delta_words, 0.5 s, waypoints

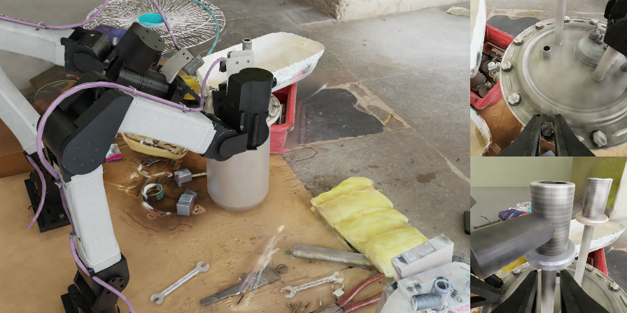R -7 561 1034, -18 5 98, 98 -4 18, 17. L -79 609 1056, 76 53 37, 43 1 -90, 11. Camera 859, 0 58 82, 100 0 0

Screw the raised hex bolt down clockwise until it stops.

R left 5 away 2 ccw 1 close 17 L left 1 up 5 near 14 cw 28 tipright 1 close 11
